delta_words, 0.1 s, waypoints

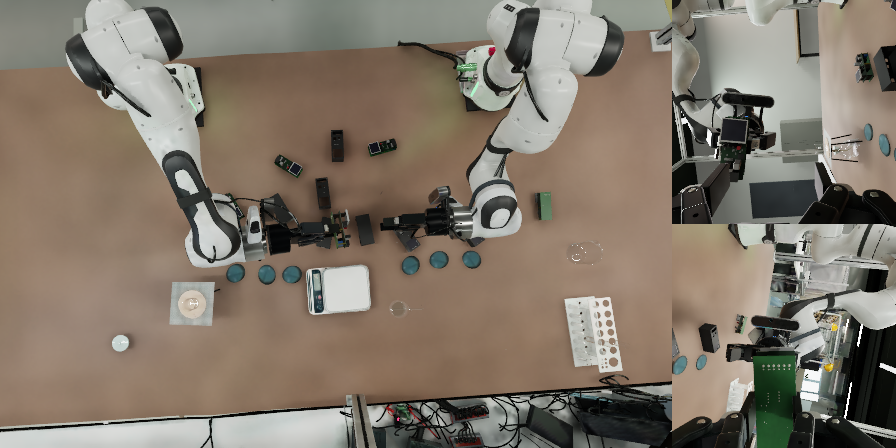R -1 1174 112, 98 14 16, 11 -97 20, 35. L 131 1242 134, -100 0 -5, 1 100 -5, 74. Camera 1525, 0 99 11, 100 0 0

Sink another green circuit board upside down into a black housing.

R left 30 up 50 away 10 tipnear 13 ccw 3 tipleft 5 close 35 L right 4 down 4 away 6 tipnear 9 cw 9 tipright 2 open 1
